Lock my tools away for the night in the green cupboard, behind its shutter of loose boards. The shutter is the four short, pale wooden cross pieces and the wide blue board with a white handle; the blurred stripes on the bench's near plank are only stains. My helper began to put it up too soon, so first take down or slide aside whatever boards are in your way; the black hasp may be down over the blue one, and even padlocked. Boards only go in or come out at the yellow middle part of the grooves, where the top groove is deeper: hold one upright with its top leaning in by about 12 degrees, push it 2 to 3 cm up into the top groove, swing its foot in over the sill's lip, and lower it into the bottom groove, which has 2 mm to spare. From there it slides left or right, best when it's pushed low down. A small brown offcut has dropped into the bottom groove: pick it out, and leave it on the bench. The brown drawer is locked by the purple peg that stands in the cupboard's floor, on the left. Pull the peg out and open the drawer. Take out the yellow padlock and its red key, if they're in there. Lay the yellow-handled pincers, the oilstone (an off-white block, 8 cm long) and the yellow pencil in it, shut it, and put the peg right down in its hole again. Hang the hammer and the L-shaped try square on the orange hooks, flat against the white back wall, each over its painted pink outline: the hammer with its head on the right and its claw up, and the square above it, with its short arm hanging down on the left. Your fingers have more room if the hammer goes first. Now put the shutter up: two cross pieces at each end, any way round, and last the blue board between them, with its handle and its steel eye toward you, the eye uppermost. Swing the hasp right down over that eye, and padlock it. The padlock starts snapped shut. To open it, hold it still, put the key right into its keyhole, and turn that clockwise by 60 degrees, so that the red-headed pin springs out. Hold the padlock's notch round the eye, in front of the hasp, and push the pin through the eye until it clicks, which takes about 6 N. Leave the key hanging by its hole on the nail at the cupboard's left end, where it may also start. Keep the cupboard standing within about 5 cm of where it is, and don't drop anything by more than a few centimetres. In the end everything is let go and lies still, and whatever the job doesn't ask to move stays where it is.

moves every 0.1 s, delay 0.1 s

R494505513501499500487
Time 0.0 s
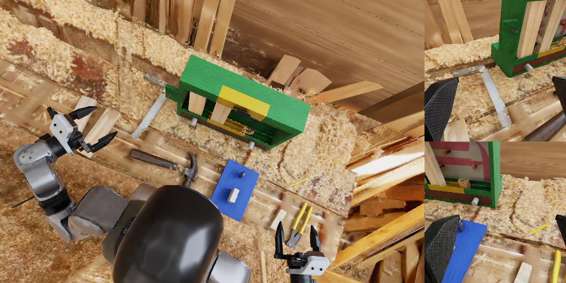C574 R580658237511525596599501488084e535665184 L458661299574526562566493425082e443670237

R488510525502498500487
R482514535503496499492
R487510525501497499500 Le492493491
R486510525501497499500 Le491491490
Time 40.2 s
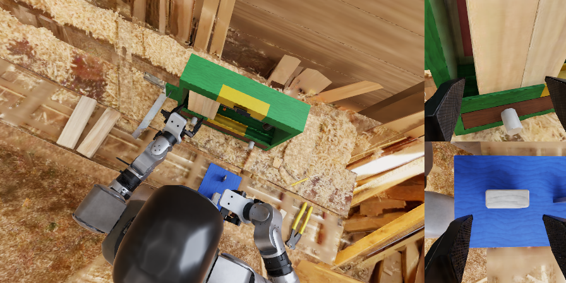C574 R538695249452586520541502591060e568650196 L517689319559522578580494441070e460677249

L502501504
L504500500500501499500
L507500499500503499500
L510499498500503499500
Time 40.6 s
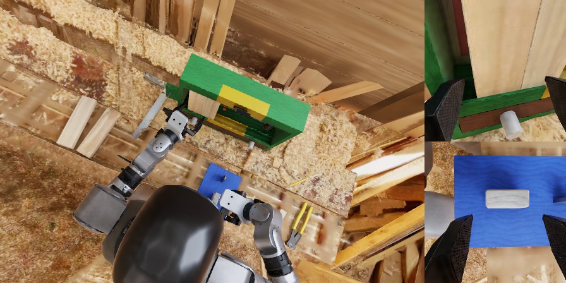C574 R538695249452586520541502591060e568650196 L518690320560523577580493440070e461677250

L509498498500503499500
L508498497500503499500
L509498497500503499500
L510498497500504499500
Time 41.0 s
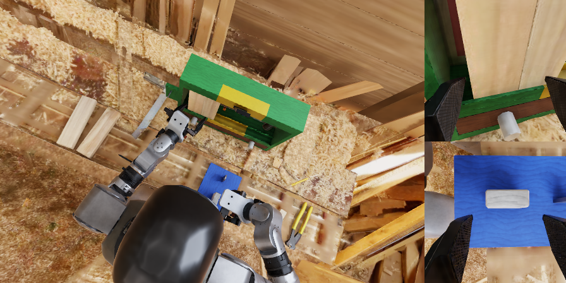C574 R538695249452586520541502591060e568650196 L519690320561523576579493439070e461677251

L510498497500504499500
L511498496500504498500
L510498496500504498500
L508498497500503499500
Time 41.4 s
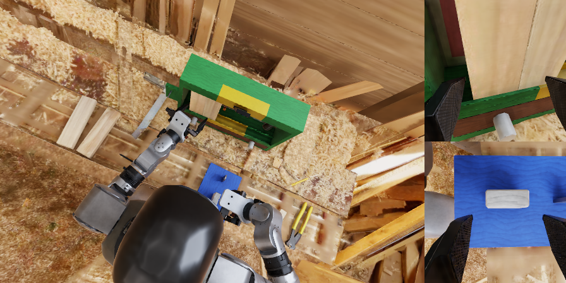C574 R538695249452586520541502591060e568650196 L520690319562523575578492438070e462677251

L506498497
L505498498
L505497498
L505497498
L505498499
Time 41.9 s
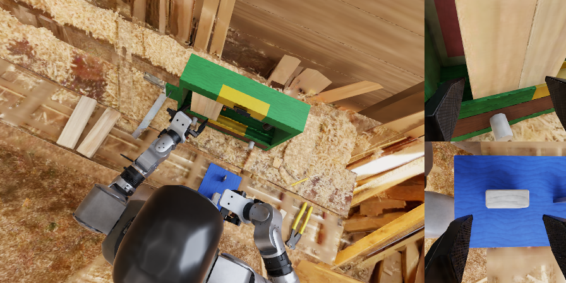C574 R538695249452586520541502591060e568650196 L521690319563523574577492437070e462677251

L503498499
L502499500
hold
hold
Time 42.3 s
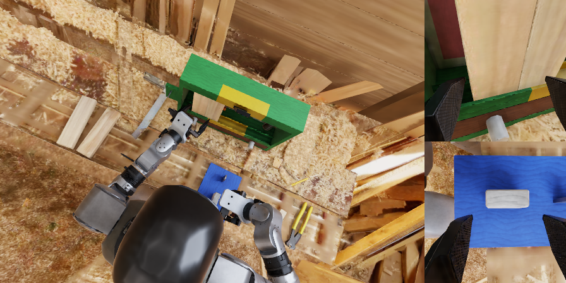C574 R538695249452586520541502591060e568650196 L522690319564523573576492436070e462677252

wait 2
R504501503501503501476 L509499494499508498500
R508502505502507502476 L519499488499515497500
R511502508503510502484 L526499483498520496500
R511502510503511502500 L526500482498521496500
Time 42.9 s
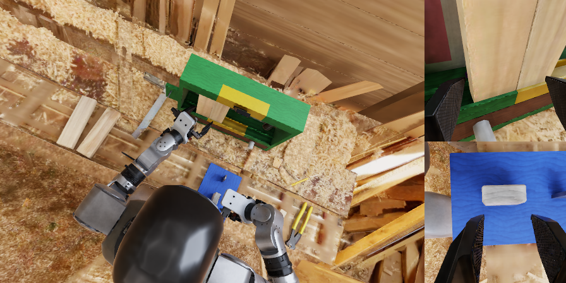C574 R540695249452585523546502589038e567650195 L527689316574521564566489426070e462677254

R512501511504510502500 L526501482498522496500
R512502510503511503500 L525501482498522496500
R512502510504511503500 L525502483498520497500
R512502510504511503500 L524502483498519497500
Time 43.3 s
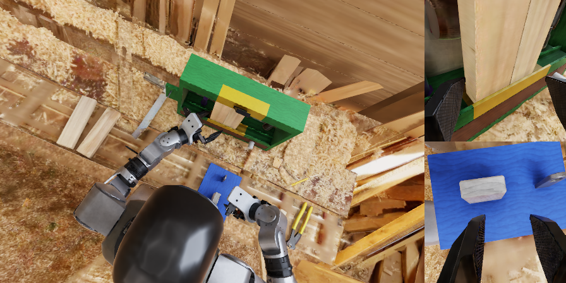C574 R544696253454583532557500582038e566651194 L536688310589517542544485412070e464676259

R512501510504511502500 L525502484498516497500
R512501511503511502500 L525502484498514497500
R512501511503511502500 L526502486498510498500
R512502510503511503500 L526502486498508499500
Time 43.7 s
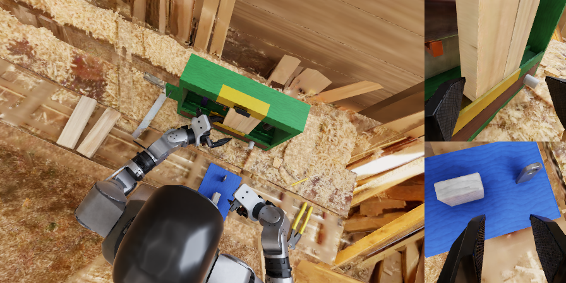C574 R547697256456581540567499575038e564653193 L545688305596514525527482405070e469675263

R512501511504511502500 L526502488499505500500
R512502511503511502500 L526502489500504500500
R512502511503511502500 L527501489500503500500
R512502511503512502500 L526502490500503501500
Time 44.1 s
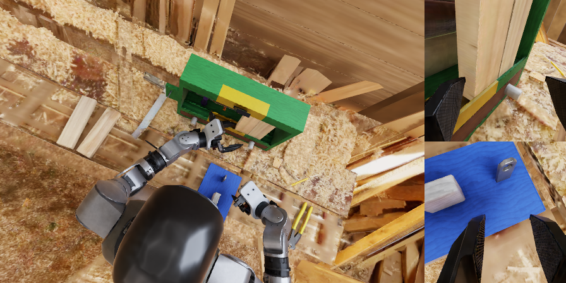C574 R551698259460578548575499566038e563656193 L554688300597512519521480404070e475674264

R512501512504512502500 L521502492
R511500512503512502500 L516503494
R511501512503512502500 L513502496
R511500513503512502500 L513501496
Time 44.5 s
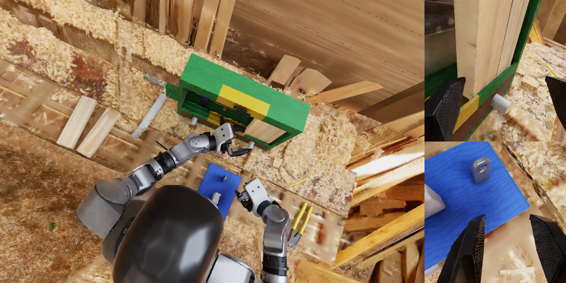C574 R555699263465576555584498555038e561658194 L561688298598513517520480404070e480673265

R511501513503512502500 L509501498
R511500513503512501500 L506501497
R510500513503512501500 L504500496
R510500513503512501500 L504499495
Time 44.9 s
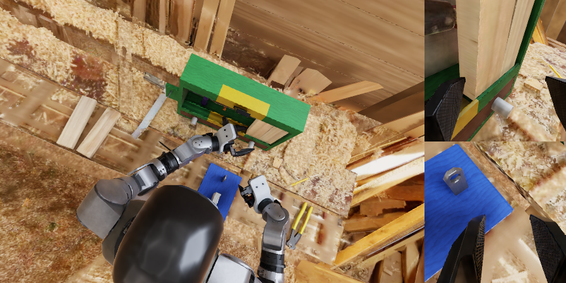C574 R558700267472574562590498543038e559661196 L562689299597513519522481404070e481673264

R509500514503512501500 L496497487499499501500
R509500514503512501500 L487495479498497502500
R508500514503512501500 L477494480499494502500
R508500514502512501500 L471492492501491503500e476511471
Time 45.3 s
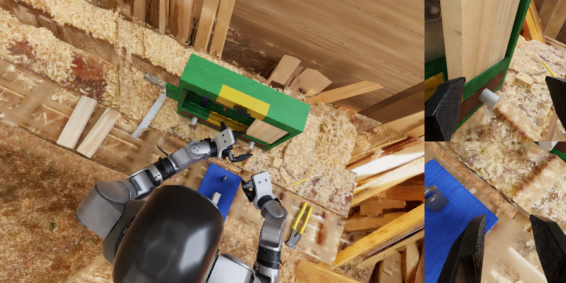C574 R561700271481571567596498530038e557664198 L558689292597516520523478405070e477675259

R507500514502512501500 L469494505503488503464e479507477
R506500514502512501500 L468496514505487504464
R504500514502512501500 L466498521506487504476
R504499515502511501500 L465500520505487504494
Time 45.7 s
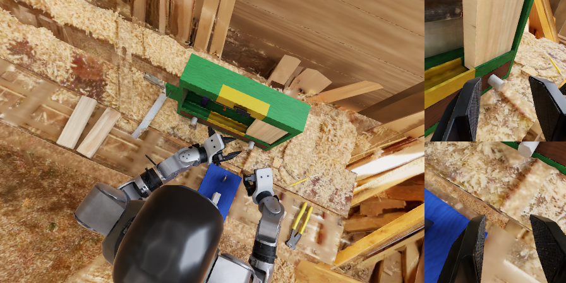C574 R563700276490570571599499515038e555667202 L548687293593519533536483408035e470677252

R504499515501511500500 L464501520505486504500
R503499515501511500500 L464501520505486504500
R502499514501511500500 L464501521505486504500
R502499515501510499500 L464501521505486504500
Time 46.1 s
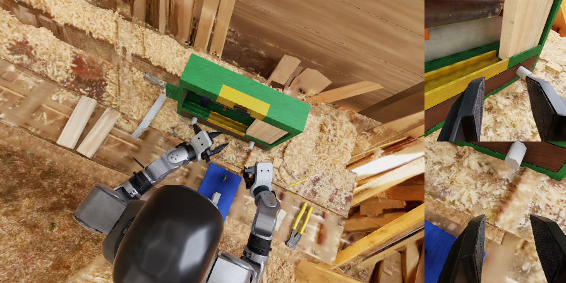C574 R564701281498569572600500502038e552670207 L538688299586520546549488414035e464678249

R502498515501510499500 L464501523505485505500
R501499515501510499500 L464500524505484504500
R500499515501510499500 L467500527504483504500
R501499515501510499500 L468502529504482504500
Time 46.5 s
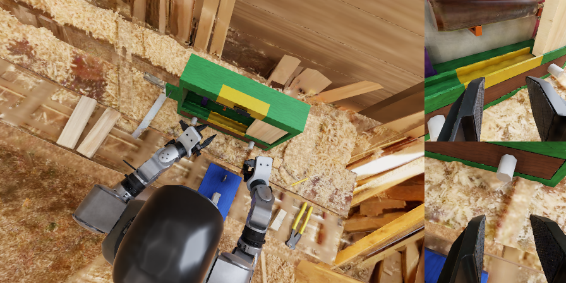C574 R565701286508568573599500490038e548672212 L528688306577521560563494422035e462677247

R501498515501510499500 L475502533503480503500e511501498
R500499514501509499500 L482503533502481502500e517502501
R499498511501506499500 L488503526502485502500
R499498510501504499500 L490504522502488503500
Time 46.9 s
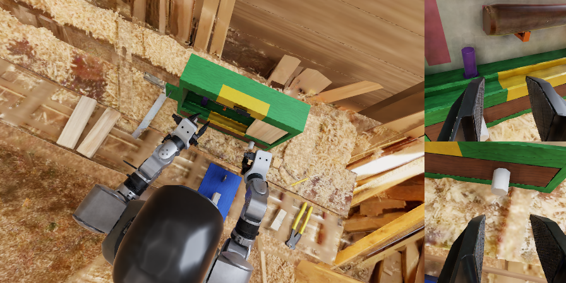C574 R566701290516568572598500478038e544674217 L524687316563520575577497436035e466678247

R498497510501504499500 L493503518501489502500
R497497511501503500500 L494502517501490501500
R497497509501503500500 L494503514500492501500
R497497508 L494503512501493501500
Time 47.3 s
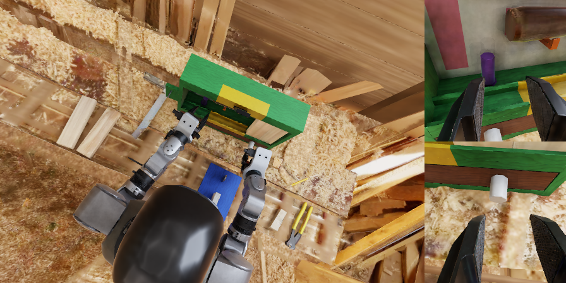C574 R567701292521568571596499473038e543674219 L524688321556520581583497444035e469678249

R496497507 L494502509501494501500
R496496509501501499500 L494502506501496502500
R496496510501502499500 L495501504
R496495511502503499500 L496501503
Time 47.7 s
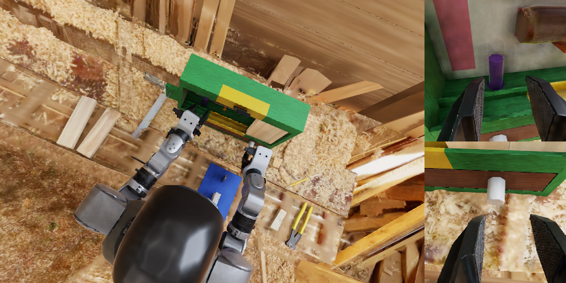C574 R567701293522568570595500470038e542674221 L524688323553520583585497447035e471678250

R497496510501503499500 L496502502
R496496511502502499500 L495502502
R496495509 L495501502
R495495507 L496501501
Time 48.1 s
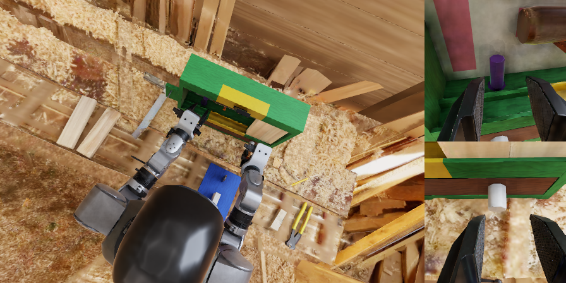C574 R567702294526568569594499465038e540674223 L523688323552520583585498447035e471678250

R495494507 L497501501
R495494507
R495494507
R495495506
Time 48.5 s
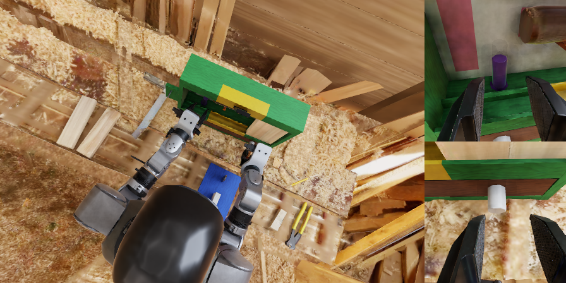C574 R567701295526567569594499465038e540674223 L523688323551520583585499448035e471678250

R496496504
R498497503
R499498502
hold
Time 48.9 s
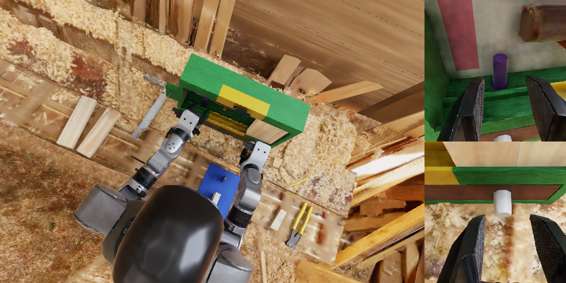C574 R566700296526567570594499466038e540674224 L523688323551520583585499448035e471678251

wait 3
R501504504 L503501507
R502508508 L506502514
R502511511 L509504519
R502513510 L509505519
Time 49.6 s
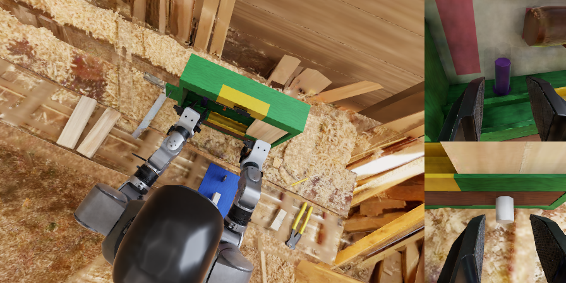C574 R566701298526566571594499466038e540674225 L524689326551520584585500448035e472677253

R503512509 L508505515
R503511508 L507504512
R502507504 L505502507
R502504501 L503501504
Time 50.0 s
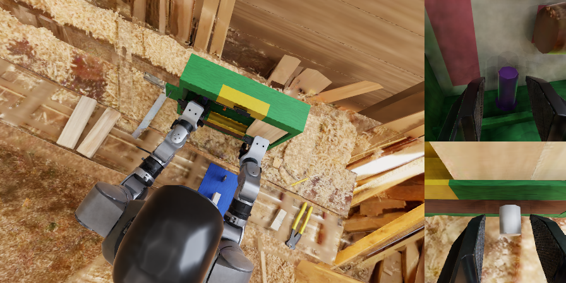C574 R567705301526566570594499467038e540673227 L526690331550521584586500448035e474676258

R502502499499501501463 L502499501500500499466
R501502499499501501463 L503497501500500499466
R501501499499501501476 L503497501501500499479
R499501500500500501483 L503497501500500499485
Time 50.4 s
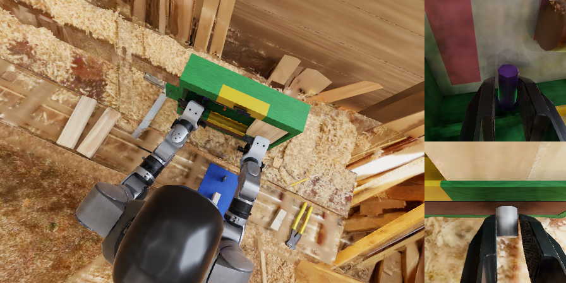C574 R568705301527566570594498466018e540673228 L526691331550521584586500449016e475676258

R499501500500500501483 L503497501501500499485
R500501500500500500483 L502497501500500499485
L502497501
L501498500
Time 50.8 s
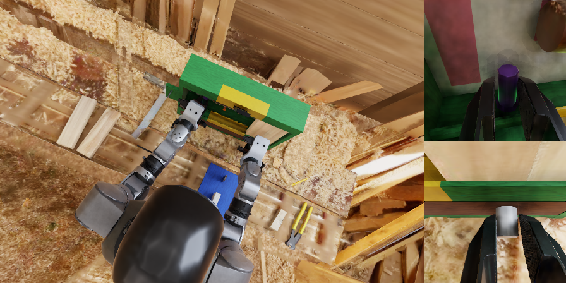C574 R568705301527567570594498466018e540673228 L526691332550521584586500449016e475676258

L501493500
L501488500
L500489500
L500490500
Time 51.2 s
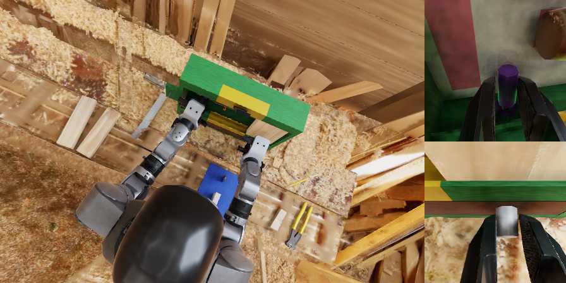C574 R568705301527567570594498466018e540673228 L526689332550521584586499449016e475676258

L499492500
L499492500
L499494499
L499498499
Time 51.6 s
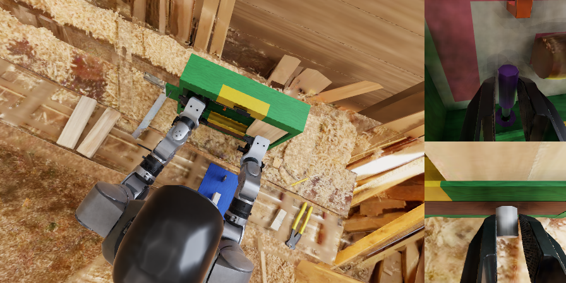C574 R568705301527567570594498466018e540673228 L527685332551519584586499449016e475676258

L499499499
L498498499
L498496499
L498496499
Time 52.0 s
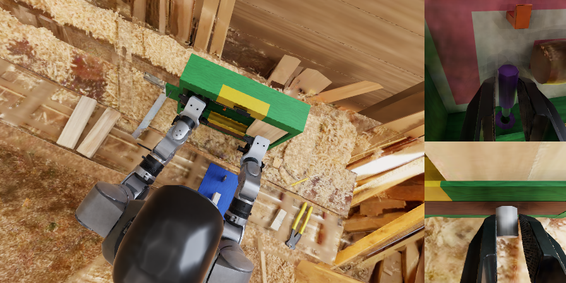C574 R568705301527567570594498466018e540673228 L527683332551519584586499449016e475676258

hold
L499502499
L499503500
L499503500
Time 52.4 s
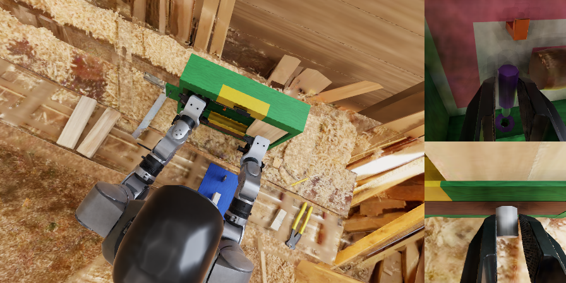C574 R568705301527567570594498466018e540673228 L527682332550520584586499449016e475676258

L499503500
L499503499
L499502499
L499502500
L499502500
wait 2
R496501490
R492501481
R489501473
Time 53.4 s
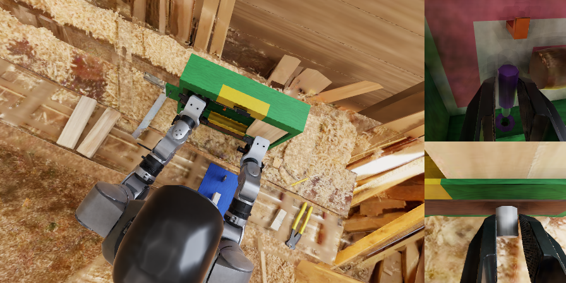C574 R567705299526566570594499466018e539674225 L527682332550520584586499449016e475676258

R489501471
R488501471
R488501471
R488501471
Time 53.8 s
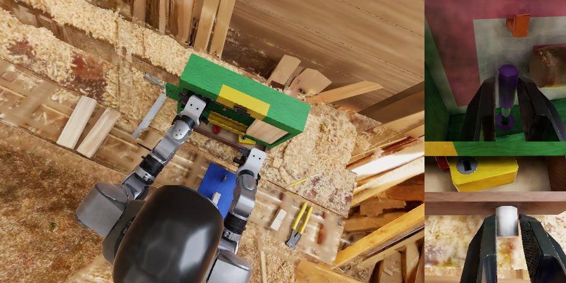C574 R564705291527566571594499466018e536676217 L527683332550520584586499449016e475676258

R488501471498500500490
R488501471
R488501471
R491501480
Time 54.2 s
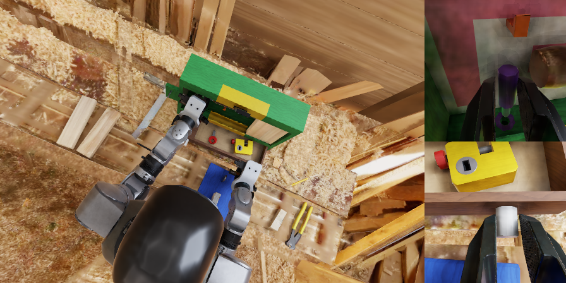C574 R560705280527566570594499465018e532676209 L527683332550520584586499449016e475676258

R494501490
R496501496
R497501497
R497501497499499501519
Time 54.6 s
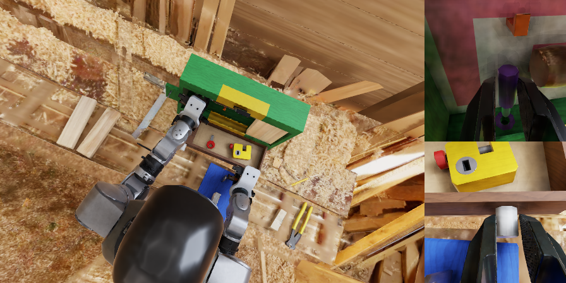C574 R559705278527566570594499465018e531675205 L527683332550520584586499449016e475676258

R497501498500499501519
R498501498500499501516
hold
R502499501
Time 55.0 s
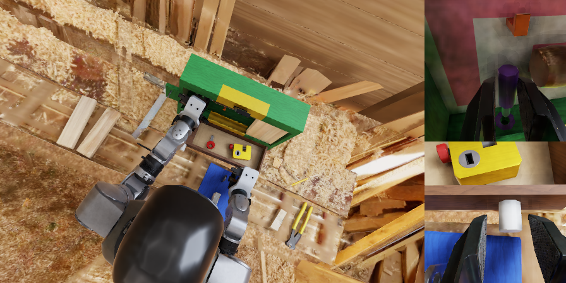C574 R558706277526567569594499466035e531675205 L527683332550520584586499449016e475676258

hold
hold
R500489498
R499477495
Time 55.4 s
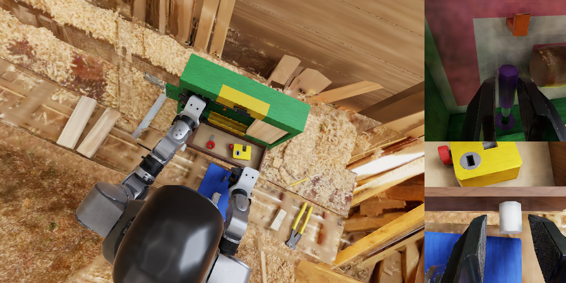C574 R558705277525567570594500466035e531675205 L527683332550520584586499449016e475676258

R498469492
R498468491
R499480493
R500492495
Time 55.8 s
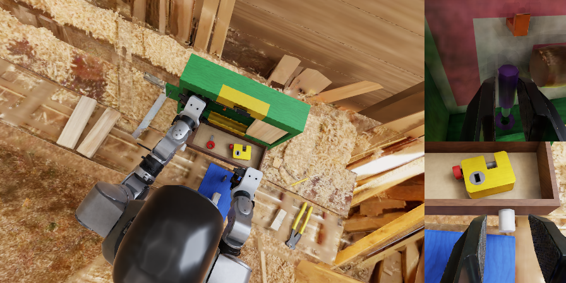C574 R557694276525566571594500466035e532675206 L527683332550520584586499449016e475676258

R500500497
hold
hold
R503498501497502500540 L500502499
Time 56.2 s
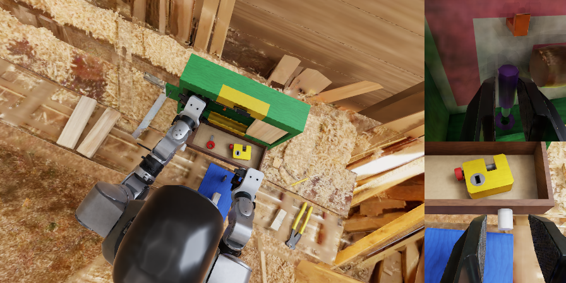C574 R557694275525567570594500466035e533676208 L527683332550520584586499449016e475676258

R505494503495503501540 L500504499
R507495505494504501532 L499506499
R504500501495503501514 L499507499
R502502498494502501505 L500504499
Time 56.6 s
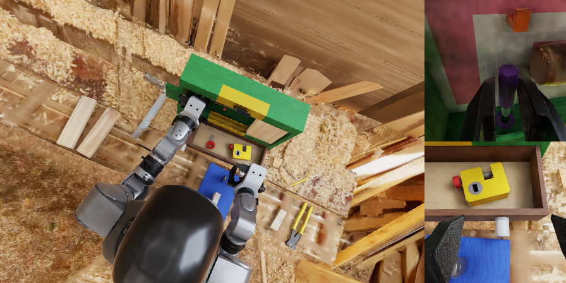C574 R559691277527569567593498465077e535676213 L526684332550520584586499449016e475676258

R503500501493501502500e536493504 L500504499
R504498506490500503500e547489512 L500503499
R497496511489496508500e549486519 L500503499
R497497511489495509500 L500505499
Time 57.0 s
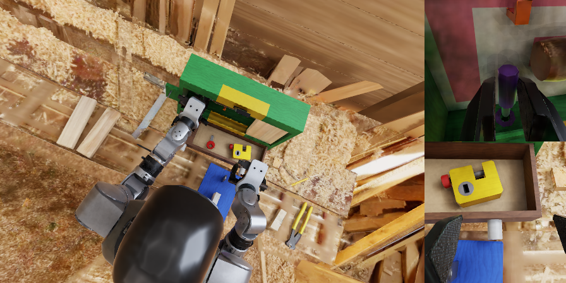C574 R561692278530573562593493464079e541675216 L526684332550520584586499449016e475676258

R496500512489494510500 L500506500
R495507510490493508500 L500507500
R496511508490492505500e521487510 L500506499
R496511509491491503500e521486508 L500503499
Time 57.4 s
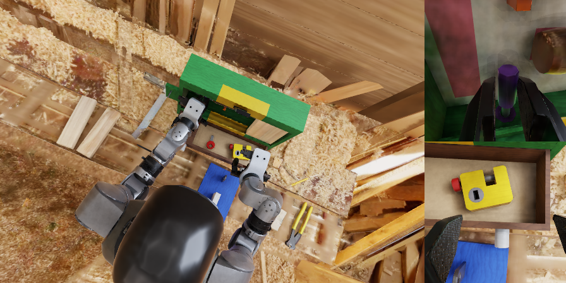C574 R560693283519582554596496473079e552670223 L526686332550520584586499449016e475676258

R496510510493491504500 L500502499
R494509510494492504500 L500502500
R499508508495494502500
R500506507495495502500e515486507 L501502499
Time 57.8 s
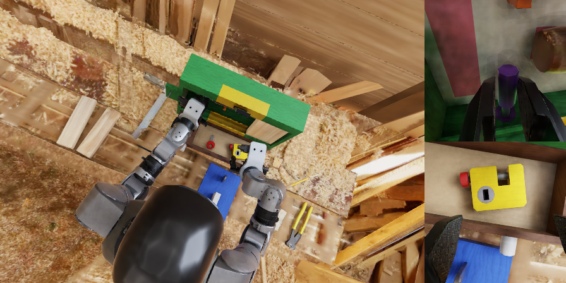C574 R558696286509587549599498484079e558666226 L526687332550520584586499449016e475676258

R503504504497498501500e515487502
R501502505498499501500
R496502506499498503500
R500501507498497502500
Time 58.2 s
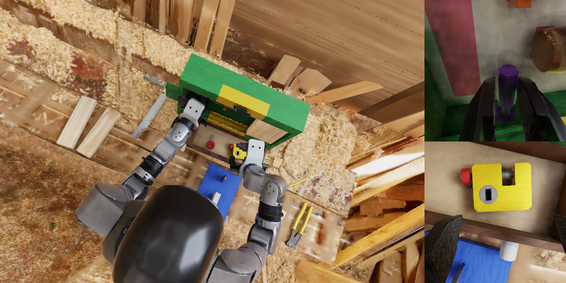C574 R557698287507589546599498488079e561662227 L526687332550520584586499449016e475676258

R503501507498497501500e512486506
R505501506498498500500e513484505
R503500504
R498499504
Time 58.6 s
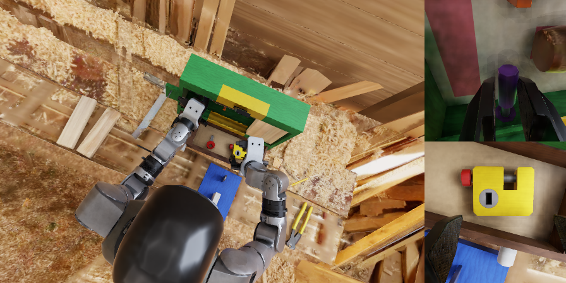C574 R557700288504590543600499493079e564659228 L526687332550520584586499449016e475676258

R502496504
R504495504
R504495504
R504496504
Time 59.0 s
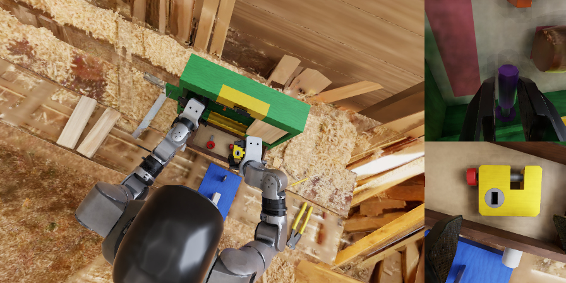C574 R557699288503590543600500493079e564659229 L526687332550520584586499449016e475676258

R503497503
R502498501
hold
hold
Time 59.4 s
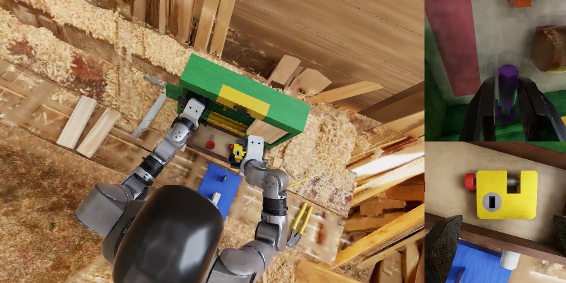C574 R557699289504590544600500492079e564658229 L526687332550520584586499449016e475676258

hold
hold
R500507504
R501514507
R502520510 L500503500
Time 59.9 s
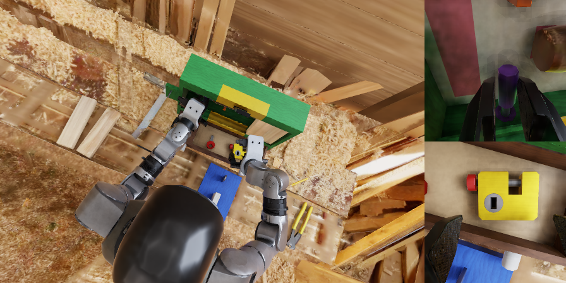C574 R557700290503590544600501492079e564658230 L526687332550520584586499449016e475676258

R501521511 L500507500
R500518509 L500510500
R501515507 L500509501
R500509504 L501505501
